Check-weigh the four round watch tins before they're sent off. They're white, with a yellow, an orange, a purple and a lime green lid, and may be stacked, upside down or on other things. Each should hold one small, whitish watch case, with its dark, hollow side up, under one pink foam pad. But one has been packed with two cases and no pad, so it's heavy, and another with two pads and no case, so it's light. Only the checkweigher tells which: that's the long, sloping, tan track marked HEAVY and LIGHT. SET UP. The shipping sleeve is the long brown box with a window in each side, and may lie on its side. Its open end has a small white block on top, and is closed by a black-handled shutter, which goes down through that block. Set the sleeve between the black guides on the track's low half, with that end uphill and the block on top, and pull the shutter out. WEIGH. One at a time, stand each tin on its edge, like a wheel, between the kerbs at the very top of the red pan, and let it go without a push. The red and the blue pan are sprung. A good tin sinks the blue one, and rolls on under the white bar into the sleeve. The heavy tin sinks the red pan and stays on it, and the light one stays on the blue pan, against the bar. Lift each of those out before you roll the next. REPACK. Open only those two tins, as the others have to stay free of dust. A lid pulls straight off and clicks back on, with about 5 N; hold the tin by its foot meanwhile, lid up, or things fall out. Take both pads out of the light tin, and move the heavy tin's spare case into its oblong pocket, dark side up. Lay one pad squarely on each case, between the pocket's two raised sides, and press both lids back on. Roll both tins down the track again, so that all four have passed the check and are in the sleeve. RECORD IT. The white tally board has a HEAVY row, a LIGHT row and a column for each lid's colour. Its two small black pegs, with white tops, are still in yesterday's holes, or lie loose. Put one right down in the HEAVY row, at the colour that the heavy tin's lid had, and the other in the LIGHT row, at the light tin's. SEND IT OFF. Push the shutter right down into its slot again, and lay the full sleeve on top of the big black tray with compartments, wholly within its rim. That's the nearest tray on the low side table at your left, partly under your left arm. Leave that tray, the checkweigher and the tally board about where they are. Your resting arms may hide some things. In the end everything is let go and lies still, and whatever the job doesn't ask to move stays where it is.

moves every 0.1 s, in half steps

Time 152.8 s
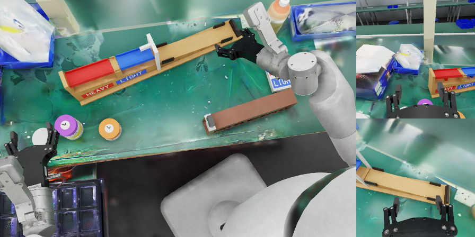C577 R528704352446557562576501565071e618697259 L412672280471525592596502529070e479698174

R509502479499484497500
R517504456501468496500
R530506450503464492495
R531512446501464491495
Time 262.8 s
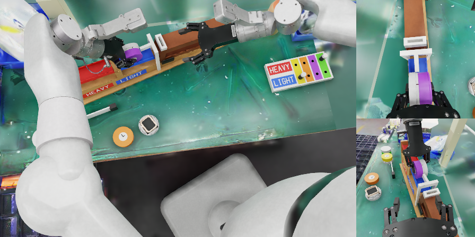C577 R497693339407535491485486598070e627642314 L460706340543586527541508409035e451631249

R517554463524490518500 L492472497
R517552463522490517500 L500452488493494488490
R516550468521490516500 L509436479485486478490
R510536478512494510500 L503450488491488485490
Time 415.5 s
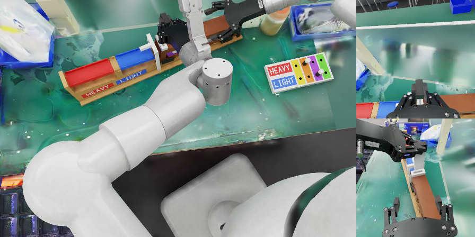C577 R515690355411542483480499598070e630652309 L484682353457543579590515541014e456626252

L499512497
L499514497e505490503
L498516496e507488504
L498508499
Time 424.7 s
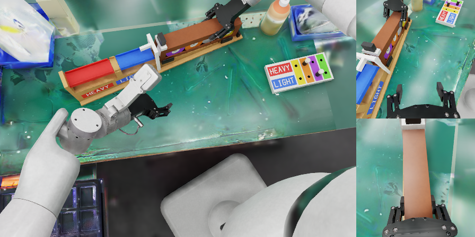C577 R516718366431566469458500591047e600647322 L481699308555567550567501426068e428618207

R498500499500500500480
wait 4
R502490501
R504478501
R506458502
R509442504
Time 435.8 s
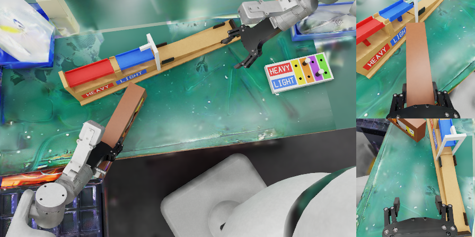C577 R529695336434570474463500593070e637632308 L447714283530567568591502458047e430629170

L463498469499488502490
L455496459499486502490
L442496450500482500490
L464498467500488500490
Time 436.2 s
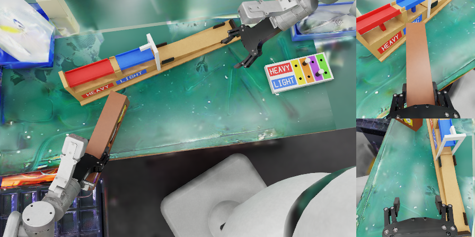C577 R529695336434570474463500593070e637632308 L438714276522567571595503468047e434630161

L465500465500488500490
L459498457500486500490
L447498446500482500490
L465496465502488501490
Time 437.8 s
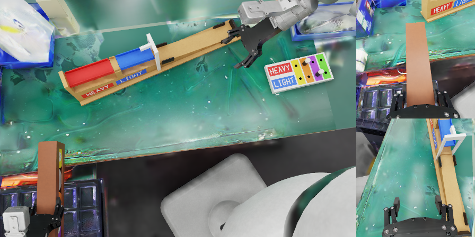C577 R529695336434570474463500593070e637632308 L408713239491565575600505508047e455630135

L479510452498488499490e514480490
L473510442500484500490e517474489
L464514427497480501490
L478510450497486501490
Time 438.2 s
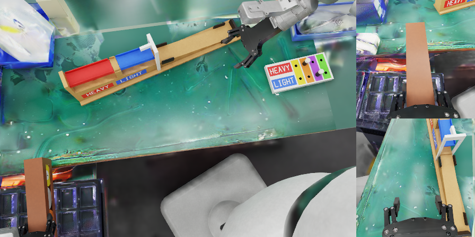C577 R529695336434570474463500593070e637632308 L403715228483565574598505518047e459627133

L477510454500488500490
L474516445500486500490
L468520429498480499490e507476497
L481514452498486499490e498472503
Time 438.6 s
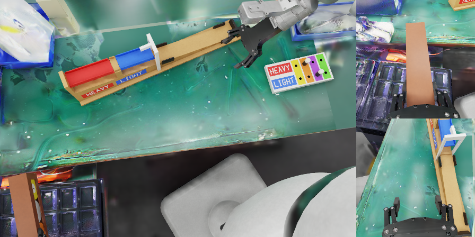C577 R529695336434570474463500593070e637632308 L397717218475565572596505529047e461625132

L482524450497488501490
L477528447500486500490
L472536434498482499490
L481524456498488499490e486486510
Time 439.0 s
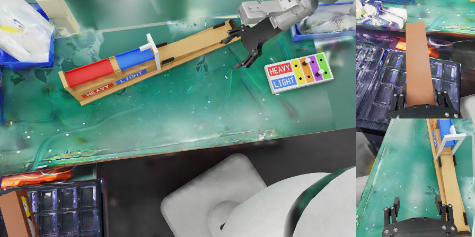C577 R529695336434570474463500593070e637632308 L392721208468565569592505538047e460623132

L488536468499488502490e474488519
L495560468497486501490
L497574460497482498490
L499546476498490499490
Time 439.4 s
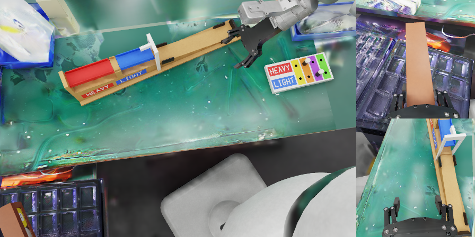C577 R529695336434570474463500593070e637632308 L390731201460565565588506548047e454624136

L503546492500490500490e456504534
L502556494500486500490e441508550
L515570491495490497490
L512558489497492498490
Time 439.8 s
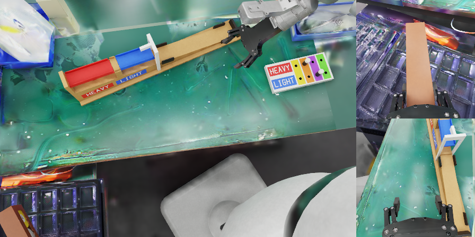C577 R529695336434570474463500593070e637632308 L390741201454564562583506556047e446626144

L507536493
L505530496498494499490
L503528495498490499490e473510535
L507528497498492499490e473512535
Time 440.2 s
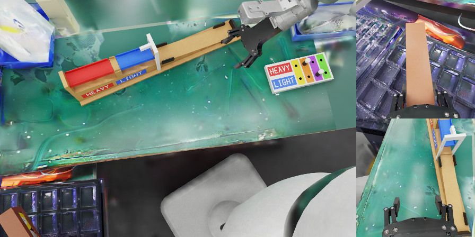C577 R529695336434570474463500593070e637632308 L390746200450563559579505561047e441628149

L510526495
L506522494498496499490
L501516496500494500490
L503518495498496499490
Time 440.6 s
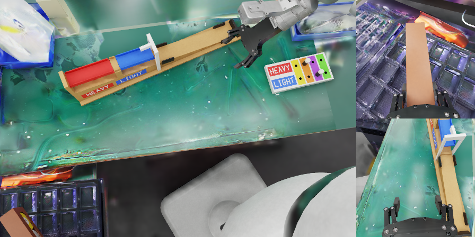C577 R529695336434570474463500593070e637632308 L390749200448563557577505564047e438631153

L503518495498496499490
L502514497
L504510498
L503504495
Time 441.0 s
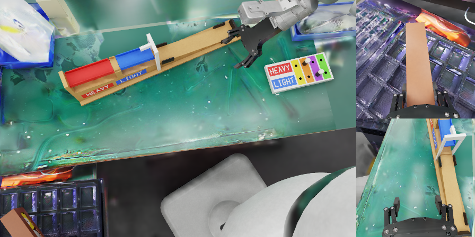C577 R529695336434570474463500593070e637632308 L390751200448564557576505565047e437632155

L503504495
L503504495
L503502495
hold
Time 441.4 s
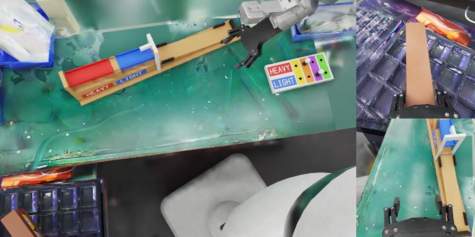C577 R529695336434570474463500593070e637632308 L391752200448564556576505565047e437632155

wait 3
L500506500
L500512500
L500516500
L500516500
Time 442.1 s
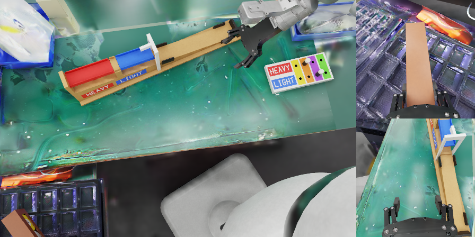C577 R529695336434570474463500593070e637632308 L390754199447564556576506565047e436634156

L502514501
L502514504
L502510504
L503512502
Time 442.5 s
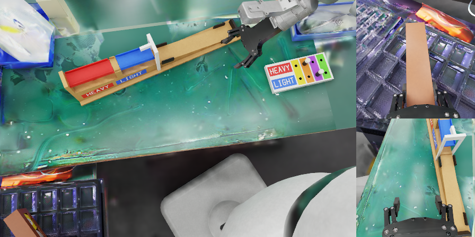C577 R529695336434570474463500593070e637632308 L390756199447564556576506565047e435636158

L500514500
L502516501e502514501
L501514503e503514499
L503516499
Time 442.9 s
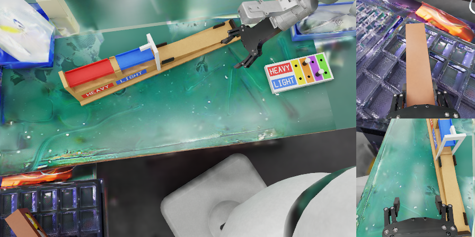C577 R529695336434570474463500593070e637632308 L390758200447563557576505565047e435638159

L500500500
L500500500500500500490
L500500500
hold
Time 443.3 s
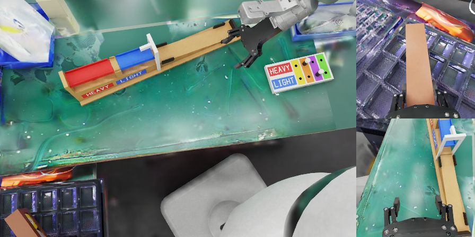C577 R529695336434570474463500593070e637632308 L390758200447563557576505565047e435639159

L502500501500500500524
L502500501500500500524
L502502501500500500520
L502502501500500500505
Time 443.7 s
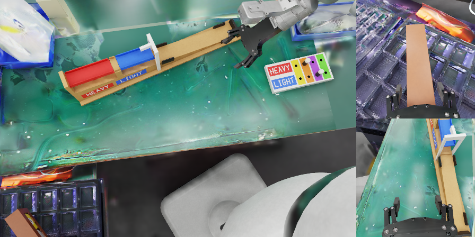C577 R529695336434570474463500593070e637632308 L390758200447563557576506565070e435638159

hold
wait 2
L503488499
L501476498
L496458499
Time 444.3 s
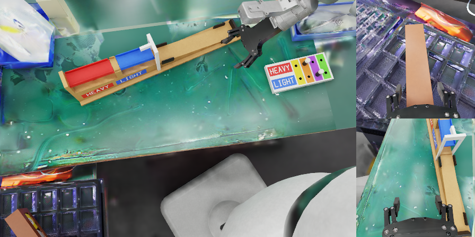C577 R529695336434570474463500593070e637632308 L391755199448564557576506564070e436635157

L493446503
L493428503
L493416503
L491410503
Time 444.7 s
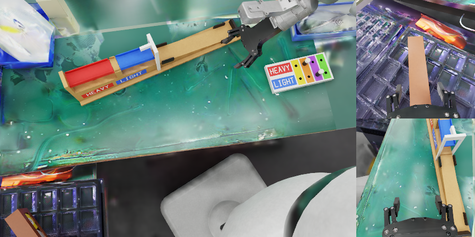C577 R529695336434570474463500593070e637632308 L391742199448564556576506564070e442625149

L492410505
L494444506
L495478504
L499496504
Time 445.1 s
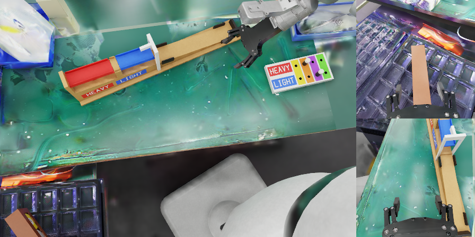C577 R529695336434570474463500593070e637632308 L391733199447563556576506565070e447618144

L499496504
L499498504
L499496504
hold
Le496496507
Le493496507
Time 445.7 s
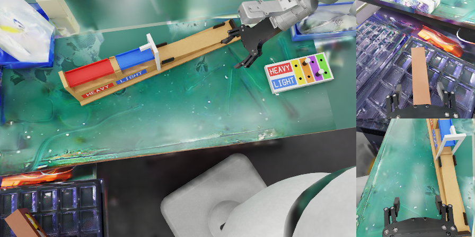C577 R529695336434570474463500593070e637632308 L390732200447563557576506565070e447617144

L502504497
hold
hold
hold
hold
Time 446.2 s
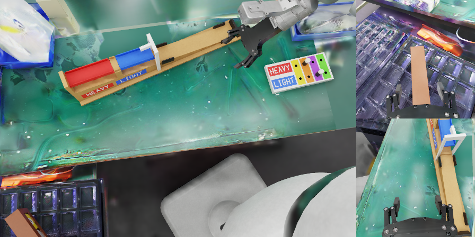C577 R529695336434570474463500593070e637632308 L391733200447563557576506565070e446617145

hold
hold
hold
hold
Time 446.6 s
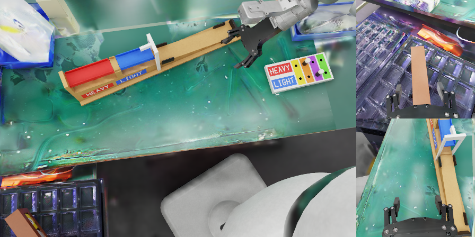C577 R529695336434570474463500593070e637632308 L390733199447563557576506565070e446617145

hold
hold
hold
hold
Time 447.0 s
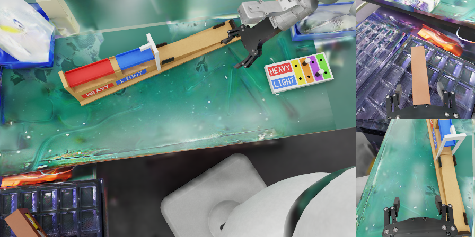C577 R529695336434570474463500593070e637632308 L390733199447563557576506565070e446617145

hold
hold
hold
hold
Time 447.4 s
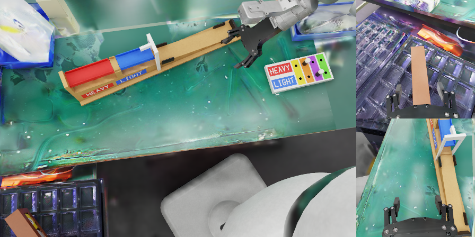C577 R529695336434570474463500593070e637632308 L390733199447563557576506565070e446617145

done
